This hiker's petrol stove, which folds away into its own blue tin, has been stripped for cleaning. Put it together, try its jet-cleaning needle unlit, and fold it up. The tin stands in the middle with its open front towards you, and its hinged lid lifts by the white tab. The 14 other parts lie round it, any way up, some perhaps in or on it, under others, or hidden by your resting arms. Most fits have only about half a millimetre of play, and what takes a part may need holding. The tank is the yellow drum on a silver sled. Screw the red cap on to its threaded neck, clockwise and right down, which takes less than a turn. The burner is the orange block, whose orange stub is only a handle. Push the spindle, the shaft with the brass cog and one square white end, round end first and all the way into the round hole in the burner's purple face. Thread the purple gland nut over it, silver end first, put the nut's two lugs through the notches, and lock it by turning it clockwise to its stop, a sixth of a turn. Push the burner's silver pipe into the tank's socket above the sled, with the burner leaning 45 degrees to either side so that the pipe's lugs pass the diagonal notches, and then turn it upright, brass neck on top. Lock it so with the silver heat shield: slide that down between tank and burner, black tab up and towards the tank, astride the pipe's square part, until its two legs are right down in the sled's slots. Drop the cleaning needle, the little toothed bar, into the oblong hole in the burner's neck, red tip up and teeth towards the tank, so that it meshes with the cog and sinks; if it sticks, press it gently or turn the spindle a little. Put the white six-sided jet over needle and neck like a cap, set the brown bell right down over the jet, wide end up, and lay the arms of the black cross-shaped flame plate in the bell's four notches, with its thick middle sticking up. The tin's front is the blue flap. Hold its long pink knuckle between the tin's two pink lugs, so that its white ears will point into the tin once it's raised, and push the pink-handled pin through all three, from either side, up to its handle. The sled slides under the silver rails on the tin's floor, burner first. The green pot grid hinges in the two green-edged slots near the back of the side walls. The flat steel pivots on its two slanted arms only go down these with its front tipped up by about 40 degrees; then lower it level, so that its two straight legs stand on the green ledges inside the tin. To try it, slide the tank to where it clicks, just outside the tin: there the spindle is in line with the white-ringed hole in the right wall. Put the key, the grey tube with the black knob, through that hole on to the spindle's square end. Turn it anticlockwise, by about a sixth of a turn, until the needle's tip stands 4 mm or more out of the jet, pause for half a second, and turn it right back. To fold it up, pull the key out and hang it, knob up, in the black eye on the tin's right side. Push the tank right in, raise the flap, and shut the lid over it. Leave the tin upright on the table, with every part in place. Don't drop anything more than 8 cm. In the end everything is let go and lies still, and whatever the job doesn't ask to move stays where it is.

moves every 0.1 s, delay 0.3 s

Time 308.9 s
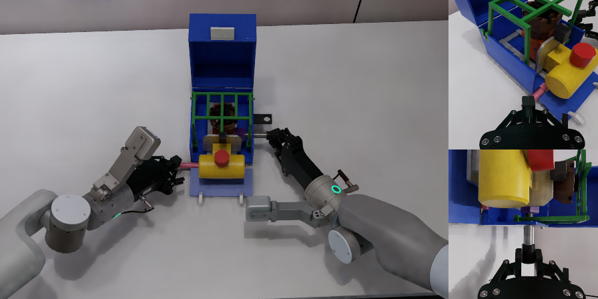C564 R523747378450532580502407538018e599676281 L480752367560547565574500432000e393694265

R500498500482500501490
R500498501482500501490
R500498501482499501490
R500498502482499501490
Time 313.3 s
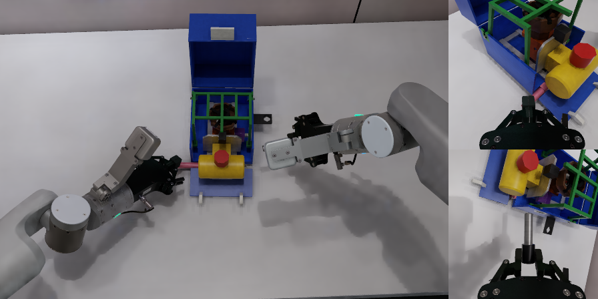C564 R530733368455581537472448581018e599653279 L479752367559548565574500433000e393694265

R496496502511489491490 L539475475498495501500
R495495502513487490490 L554476480497492502500
R494495502513487490490 L568475480497492502500
R494495502513487489490 L568475480496492502500
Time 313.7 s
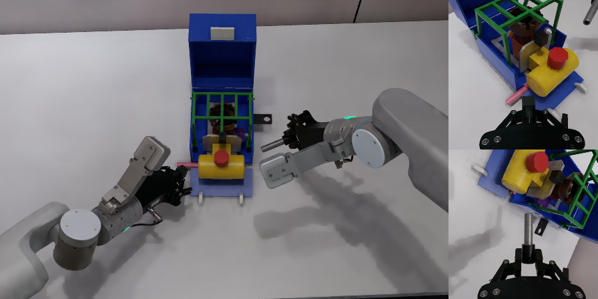C564 R529732369459580543455441567018e598650279 L485746359553550569579500439000e394693266

R494495502512488490490e502501499 L559480484497493501500e548516523
R494495501511489492490e504505499 L549485490498495500500e545515517
R495497501509491494490 L529498503497496500500
R496499500508491494490 L516503515498497500500
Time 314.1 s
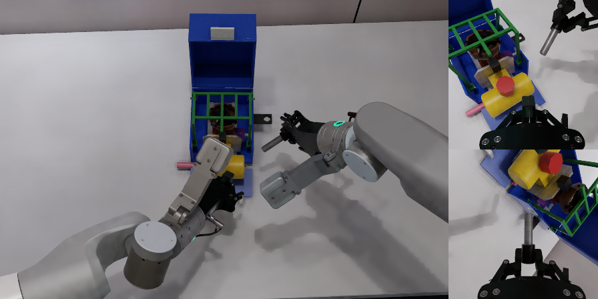C564 R528730370463578551435439546018e597648279 L509737353541555573587501450000e407695274

R496498501508491493490 L495494515
R496497501508491493490 L484482508
R495496501509491493490e503504499 L480476504
R495497501509491493490e505506499 L482478501
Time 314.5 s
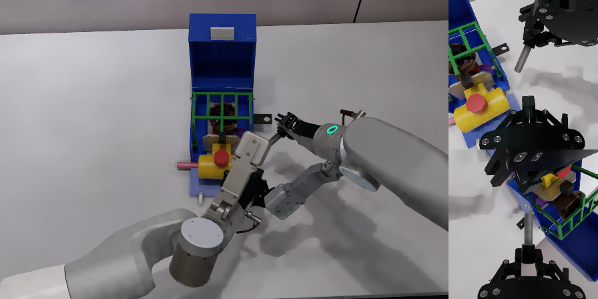C564 R527729371463574556425441529018e598648278 L516737356538558572589500454000e416697278

R494496501513487490490 L490486499
R493495503517483487490 L496494500
R493493503519481485490
R492493504521480484490
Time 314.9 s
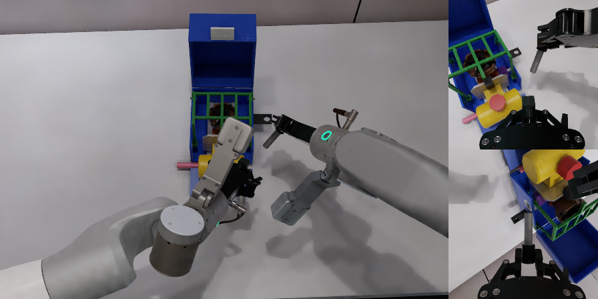C564 R526727372463569562415448508018e599648278 L509729357538557573589500454000e412695277

R492493504521479483490e504506499
R492494503520480483490e506510499
R494501507516484488490
R494507510514485489490
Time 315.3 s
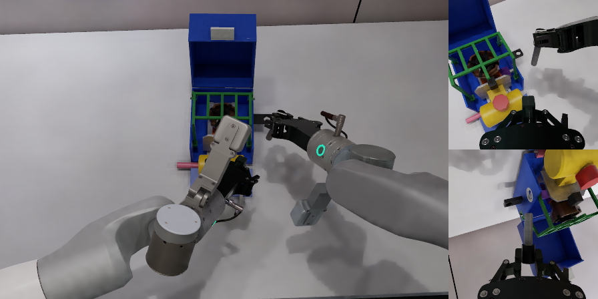C564 R524724374460558570409473469018e598647278 L509729357538557573589500454000e411694277

R496515518510490491490
R496521521506493494490e491524513
R496524521503496497490e492529513
R499526519
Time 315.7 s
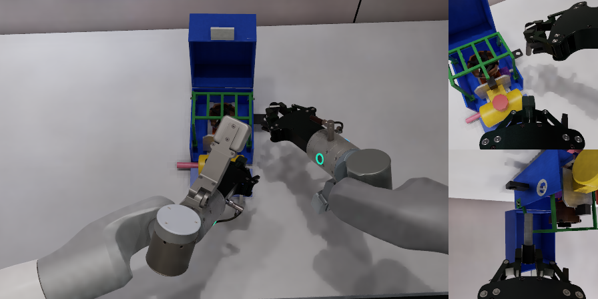C564 R522725379454550573414496448018e597651280 L509729356538557573589500454000e411694277

R497519513
R496512508
R496505504
R497502501e501506500
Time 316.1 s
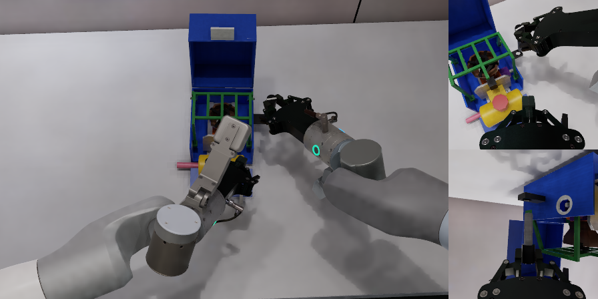C564 R522733387453550573416500446018e594658284 L509729356538557573589500454000e411694277

R497500499e502505499
hold
hold
hold
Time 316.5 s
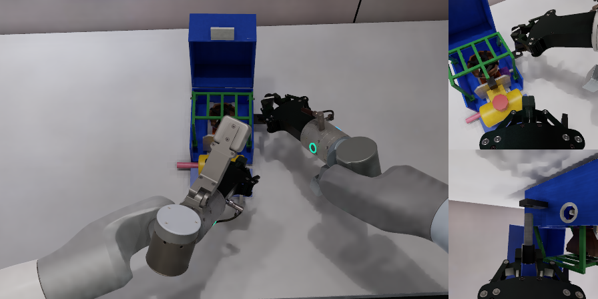C564 R521734388453549573416500446018e592660285 L509729356538557573589500454000e411694277

hold
R499503500501498501490
R499505500
R502506500
R501503500
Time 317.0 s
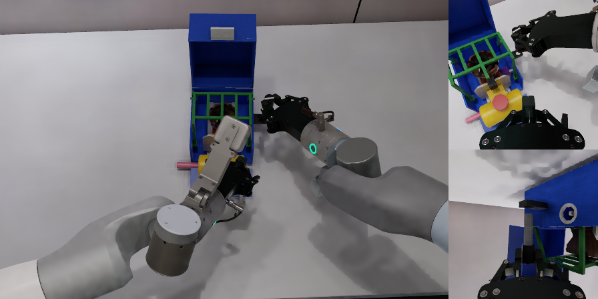C564 R521734388451549573417500444018e593661285 L509729356538557573589500454000e411694277

hold
hold
hold
hold
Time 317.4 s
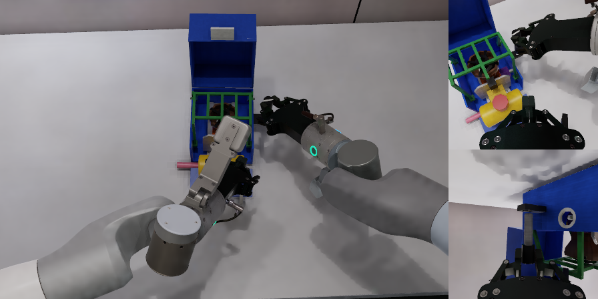C564 R521736388451548573417500444018e593662285 L509729356538557573589500454000e411694277

hold
R501500500501499500490
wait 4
R501503500
R500506500
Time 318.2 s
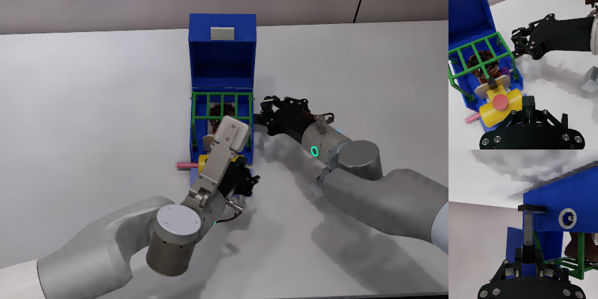C564 R521736388451548573417500444018e593662285 L509729356538557573589500454000e411694277

R500507500
R498507499
R499507500
R499507500
R499507500
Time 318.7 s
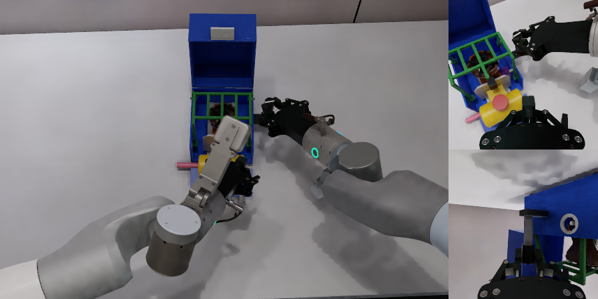C564 R522738388451548573417500444018e592663286 L509729356538557573589500454000e411694277

R499507500e501509500
R499506499e501508499
R500507500
R499507500
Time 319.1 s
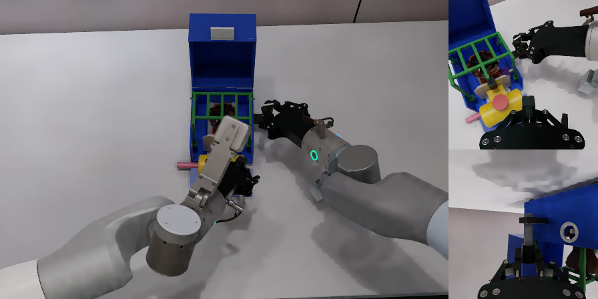C564 R521741388451548572418501443018e592665286 L509729356538557573589500454000e411694277

R499507500
R499503500
hold
hold
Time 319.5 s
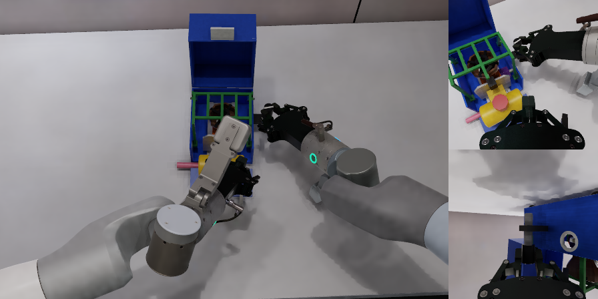C564 R522743388451548573417500444018e592667286 L509729356538557573589500454000e411694277

hold
R499500499500500500514 L497506499
R499500499499500500512 L495512498502501500500
R499500500499500500510 L489526496503501499500
L485536493504502498500
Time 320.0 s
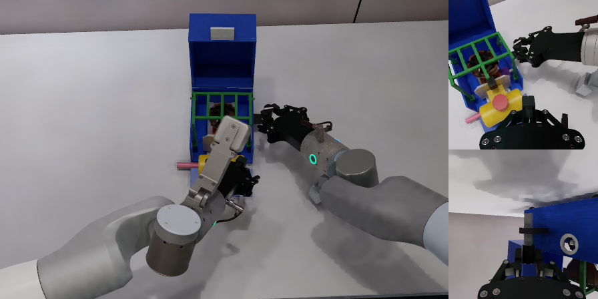C564 R522743388451548573417500444019e592668286 L509729356538557573589500454000e410695276

L482543491503502498500
L482544491503502498500
R500499499 L484540492503502498500
R501498498 L485537493502502499500
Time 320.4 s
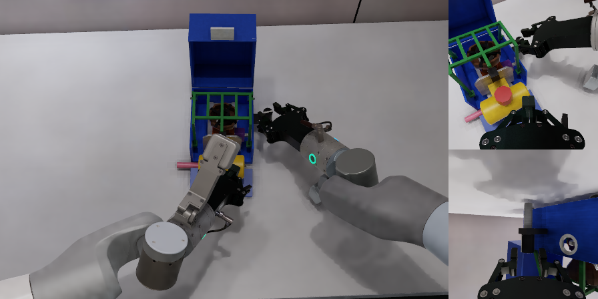C564 R521744388451548572417500444028e592667286 L504740355542551576588500452000e405699272

R506491491500499500500 L490522496
R511484485 L494510498e498507494
R506486488499493498500 L498501500e500505497
R497491493497488496500 L499502500
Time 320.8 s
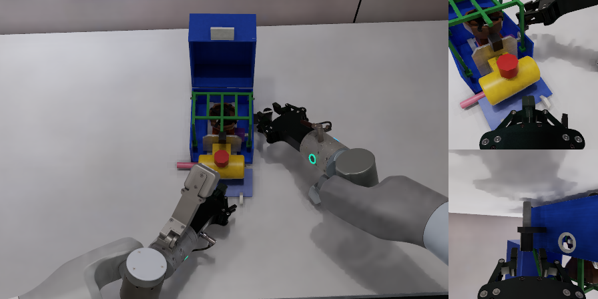C564 R521742387450548572418499443028e593666285 L500752352545547576586500449000e401703267

R488498500496480494472
R479501502494474492472
R481503505495477492483
R483504505496481493500
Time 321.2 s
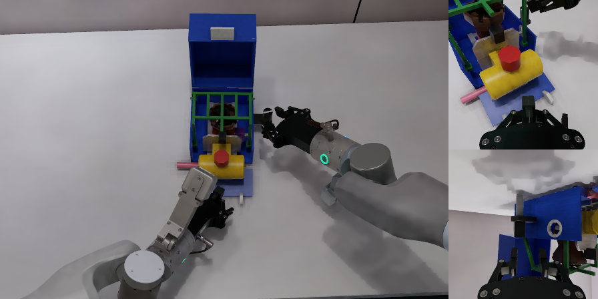C564 R520739382440554559430499429018e593663285 L499752352545547576586500449000e401705266

R489506503497487495500
R493505503498492497500
R498505501499497498500
R501504501
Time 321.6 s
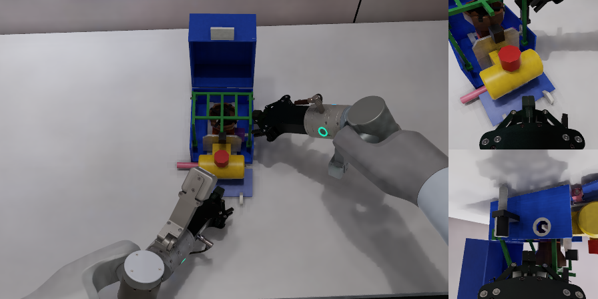C564 R513739383431562537452499412000e582664290 L499752352545547576586500449000e401705266

R501503499
R501502499e502505499
R501502499e502505499
hold
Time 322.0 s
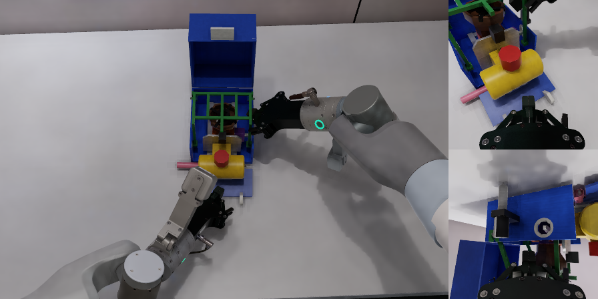C564 R512740384431563535455499411000e579665292 L499752352545547576586500450000e401705266

R501502499
hold
hold
hold
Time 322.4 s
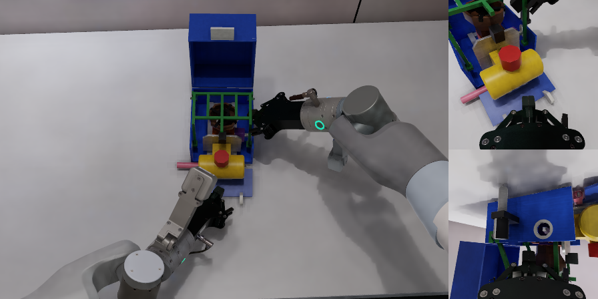C564 R513740384431564535455499411000e579666292 L499752352545547576586500450000e401705266

hold
hold
R500505500 L500500503
R500509500 L500500507
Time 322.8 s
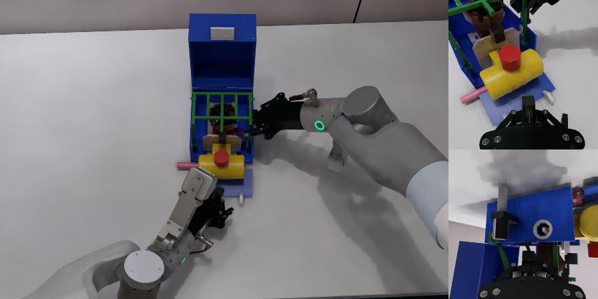C564 R513740384431564535455500411000e580666292 L499752352544547576586500450000e401705266

R500511500 L500499510
R499511500 L500497511
R499507500 L500498512
R500507498 L501498513
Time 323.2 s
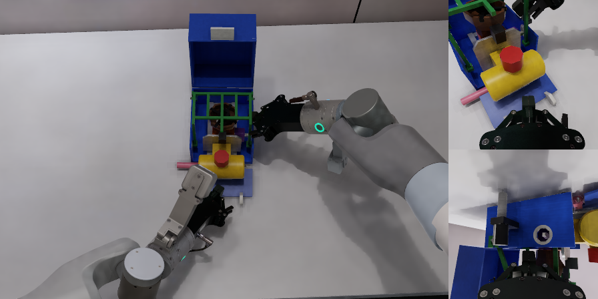C564 R513743384431564535455499411000e579667292 L499753354545547576586500449000e401705267

R500507497 L500499514
R499507497 L499498516
R499507497 L499498516
R500507496 L499497516
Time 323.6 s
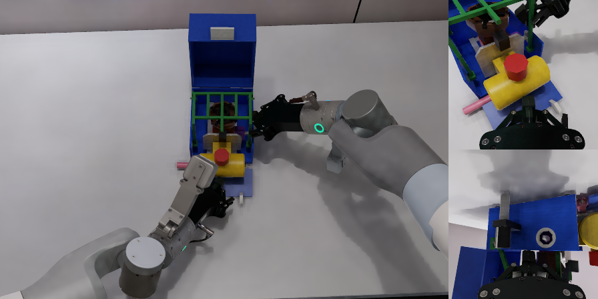C564 R513742384431563535454500411000e579668292 L500753359545547576586500449000e403704268

R500507496 L499497511
R499507496 L499497510
R499507496 L499498509
R500507496 L499498510
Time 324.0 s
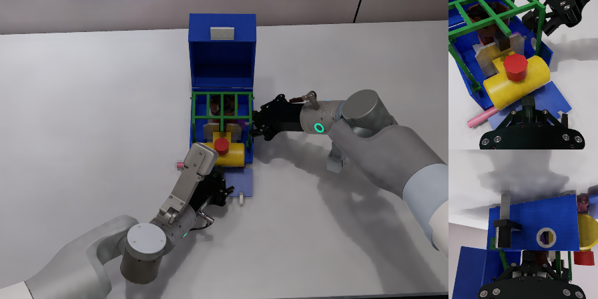C564 R513742385431563536454500411000e579668292 L500753364545547576586500449000e405704270

R500507496 L499498507
R499507496 L499498507
R499507496 L500498508
R499507496 L499498509
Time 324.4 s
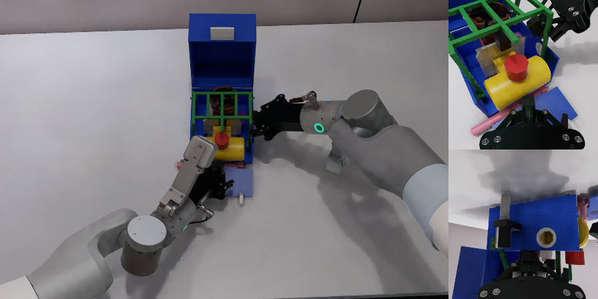C564 R513742385431563536454500411000e579668292 L500753366545547576586500449000e407703271

R499507496 L499498508
R500507496 L499498505
R500507496 L500497503
R499507496 L500498502
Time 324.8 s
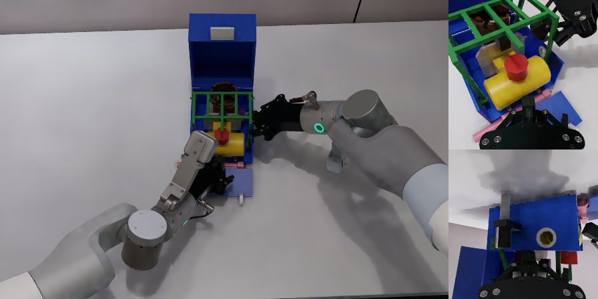C564 R513742385431563536454500411000e579668292 L500753369545547576586500449000e408703272

R499507496 L500498502
R500507496 L499498502
R500507496 L499497502
R499507496 L499497502
R499507496 L499498502
R501501496 L499496495
R502495495 L499494489
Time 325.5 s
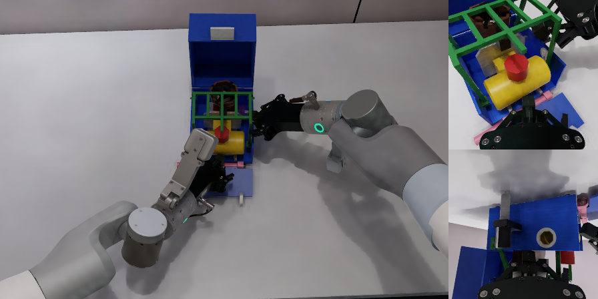C564 R513742385431563536454500411000e579668292 L500753369545547576586500449000e408703272

R506484494 L499494480500497499500
R510474495 L498496473499494499500
R518473494 L497500472499490499521
R523478491 L495503474499487499521
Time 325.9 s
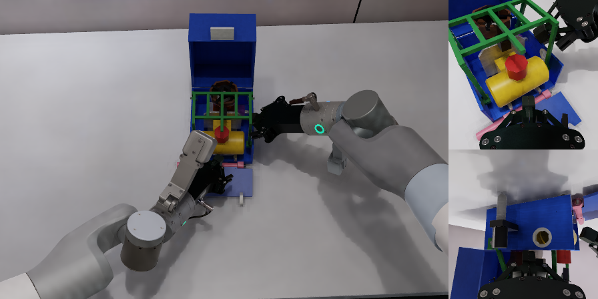C564 R513741382431564534455499411000e581666291 L498750367542546578588501452000e406704271

R529487489 L496506476499487499517
R531492487 L497506478499488499500
R520496491 L497505480499488499500
R507497497 L497505480499487499500
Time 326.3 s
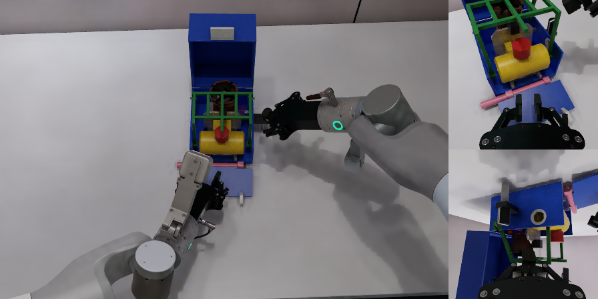C564 R523733378431564534455499411000e589660287 L494750357525546585596501471020e406708268

R499498500 L497506480499486499500e516521493
Re502505499 L497506479499486499500e518522492
Re502505499 L498506483498490499500
L501505487499494499500
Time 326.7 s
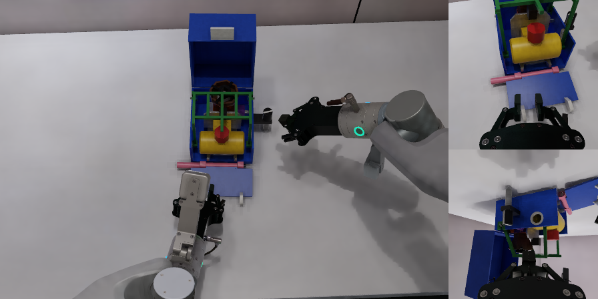C564 R526732377431564534455499411000e593658285 L491751352509546588599501489020e410713266

L500502493500497499500
L503502496
L502502498
L501502498
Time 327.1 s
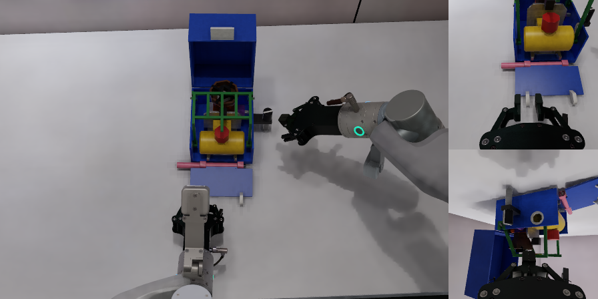C564 R526732377431564535455499411000e594659284 L490752347500546589600500500020e414718265

L501502498
L501501498
L501501498
hold
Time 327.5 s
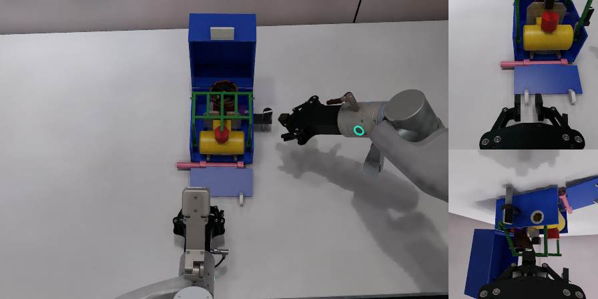C564 R526732377431564535455500411000e594659284 L490752347500546589600499500020e414718265

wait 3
L500506504
L500511507
L499512507
L500507504
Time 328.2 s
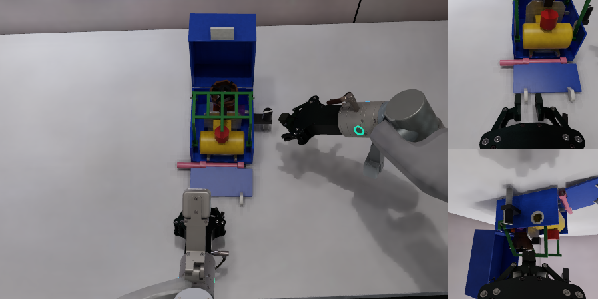C564 R526732377431564535455500411000e594659284 L491753347501546589600499500020e414718265

L500506504
L501506504e504508494
L500507504e505509493
L500508503
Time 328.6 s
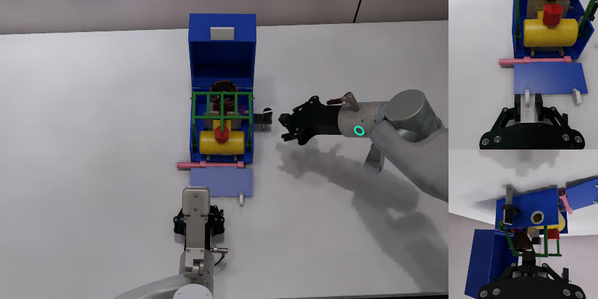C564 R526732377431564535455500411000e594659284 L490756349500546589600499500020e415719264

L500507504
L500505505
L500503503499500500486
L500501501499500500486
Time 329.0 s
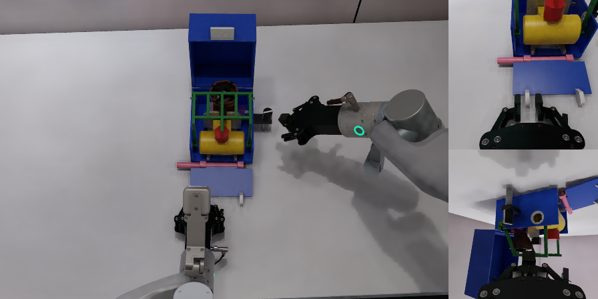C564 R526732377431564535455500411000e594659284 L490759351500547588600500500020e416721263

L501500501500500500491
hold
hold
hold
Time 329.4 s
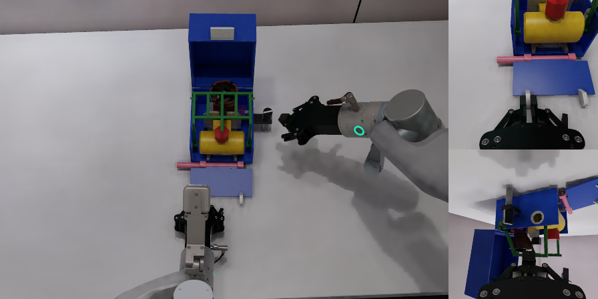C564 R526732377431564535455500411000e594659284 L490760351500547588600500500006e416721263

L500499500500500500506
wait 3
L500490502
L500480503
L499474506
L499474508
L499476512e503499502
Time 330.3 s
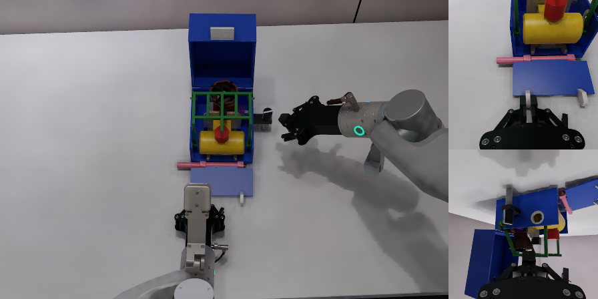C564 R526732377431564535455500411000e594659284 L490756352500548588600500500006e416720264

L499477515e505500503
L500482517
L500485519
L499486522
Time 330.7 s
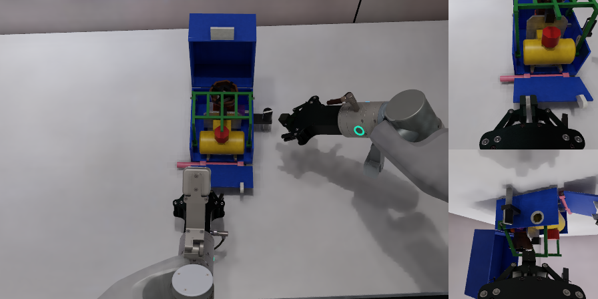C564 R526732377431564535455500411000e594659284 L490748356500547588600500500006e417718266

L499489523
L499493522
L499497519e509500503
L499499515e509502501
